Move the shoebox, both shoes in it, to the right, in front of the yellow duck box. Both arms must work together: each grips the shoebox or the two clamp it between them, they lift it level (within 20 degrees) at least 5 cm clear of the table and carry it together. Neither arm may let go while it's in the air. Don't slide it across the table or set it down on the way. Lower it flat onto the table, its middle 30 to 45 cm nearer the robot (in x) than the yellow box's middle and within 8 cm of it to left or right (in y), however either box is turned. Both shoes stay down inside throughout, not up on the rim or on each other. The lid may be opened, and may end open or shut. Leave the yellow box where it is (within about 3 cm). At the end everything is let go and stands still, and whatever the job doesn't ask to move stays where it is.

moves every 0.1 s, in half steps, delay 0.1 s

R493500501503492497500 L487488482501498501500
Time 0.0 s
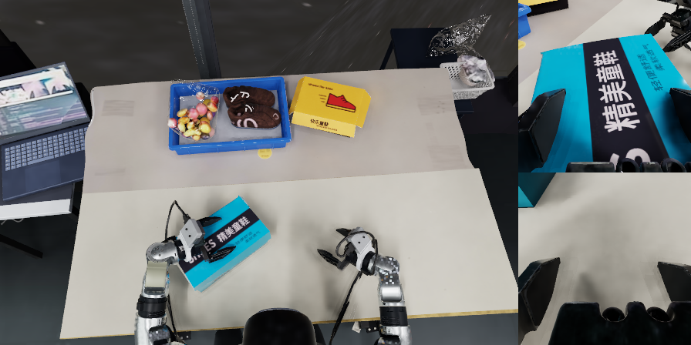C565 R544763320429544555566516573083e573740249 L476744322586531541546491411083e436735254

R487500501506484495500 L471476464503496503500
R477500502507476493500 L460464447504494504500
R470502503509472492500 L456456442505492503500
R467502503509474492500 L456456442505492503500
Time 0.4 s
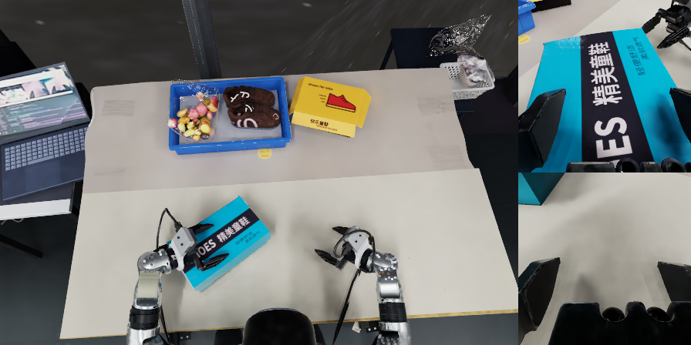C565 R541762321425543550560512579083e572740251 L470741316584533544549492413083e433733248

R462504502508474490500 L453458442507492505500
R456502502508472490500 L452462441508492506500
R453502505509472492500 L452466441508492506500
R450504504509472492500 L452472441508490506500
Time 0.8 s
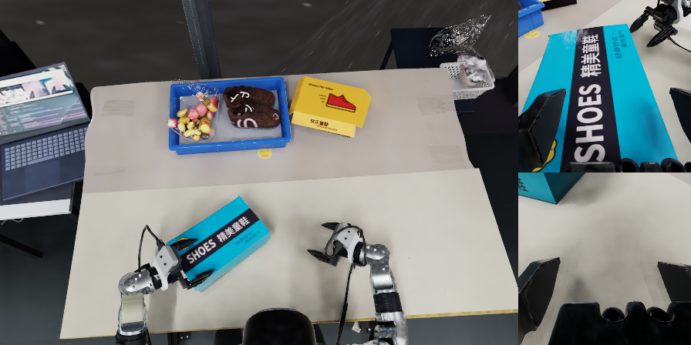C565 R534762322420544540546504588083e571739257 L462736305580535549554495416083e431731236

R446502506509472492500 L449478438510488508500
R445502504506474492500 L451484439510488508500
R445502504506474492500 L449496441509486510500
R445504504508472490500 L447510441508484512500e525484423
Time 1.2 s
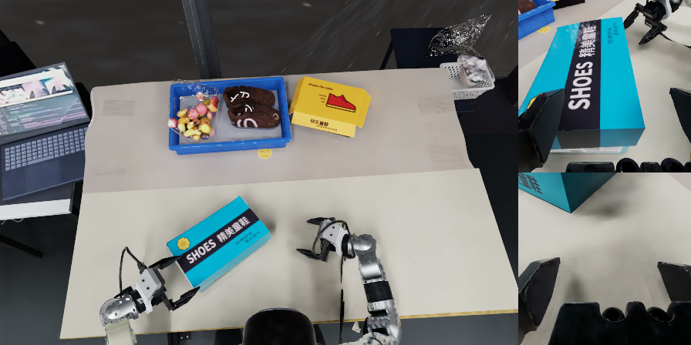C565 R525762323416546529532498595083e568739263 L453733295576535556559499420083e433730224

R447502504509472492500 L448518442508484512500e528480426
R449504503509472492500 L456534454509484513500
R449502503509472492500 L462550467511480512500
R453502505508474490500 L466564471506480513500
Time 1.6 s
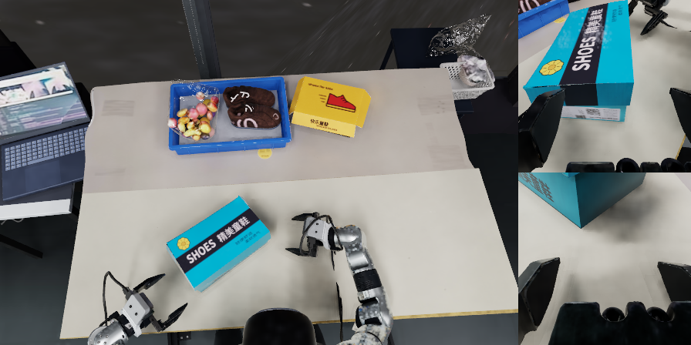C565 R516761324414548518516491598083e563737269 L445737286567536565567508426083e438729213

R459502502508474490500 L482576483504484513500e534506469
R464502502508474490500 L493582498502486511500e528506480
R467500503509474492500 L503580506501486510500
R477502502506482495500 L504556504501490504500
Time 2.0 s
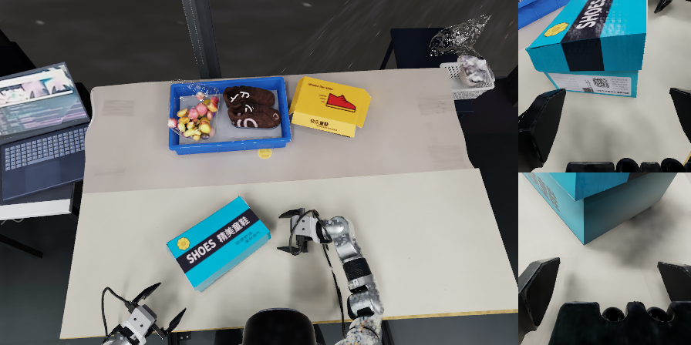C565 R509761325415552508501486599083e559735275 L441749284557537573574516434083e445732209

R486502499504484496500 L507548505498492504500
R492500500504486496500 L507542507498494504500
R490496501504486496500 L508540509498494504500e508506500
R492498500504488496500 L508536506497496503500e504502499
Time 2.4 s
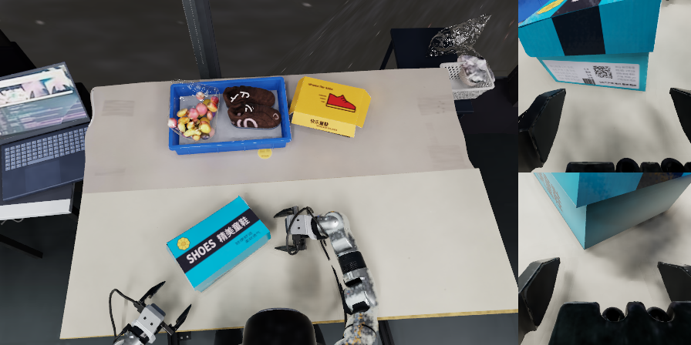C565 R507762325416554502491484598083e556733279 L442756287553537577576519438083e448736210

R492496500503490497500 L508530503
R493496501504490499500 L507526502496496501500
R491496502504492499500 L506524500
R493496501504492499500 L506522500499496501500
